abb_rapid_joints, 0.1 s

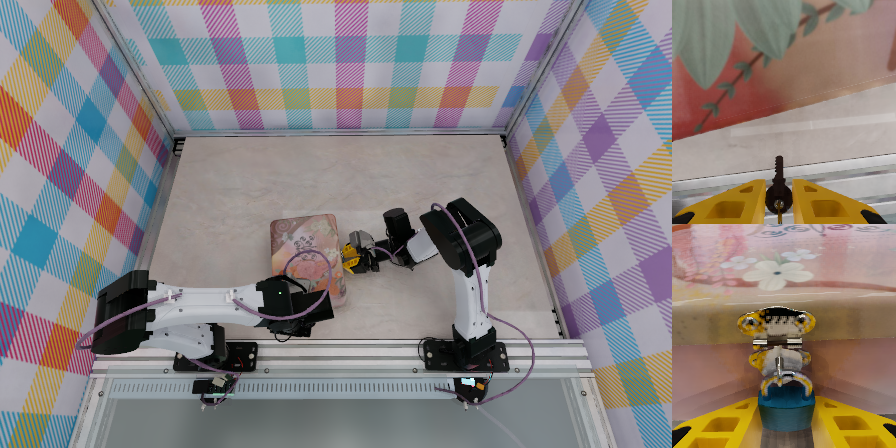R joints 27 119 40 36 -65 -40, 255 -14 25, -12 95 -30, 99 12 -2, 24. L joints -78 75 44 -56 -10 -70, 69 110 71, 17 -2 -98, -14 -99 -1, 13. Camera -167 -3 959, 50 1 -87, 0 -100 -1
T_ROB_R: MoveAbsJ [27.3,119.5,39.7,35.9,-64.5,-39.9], vmax, fine, tool0;
T_ROB_R: g_MoveTo 24.1;
T_ROB_L: MoveAbsJ [-77.5,75.0,43.9,-55.7,-9.6,-69.8], vmax, fine, tool0;
T_ROB_L: g_MoveTo 13.1;

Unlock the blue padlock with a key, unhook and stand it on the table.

T_ROB_R: MoveAbsJ [27.5,117.4,40.4,30.5,-63.0,-42.5], vmax, fine, tool0;
T_ROB_R: g_MoveTo 13.0;
T_ROB_L: g_MoveTo 0.0;
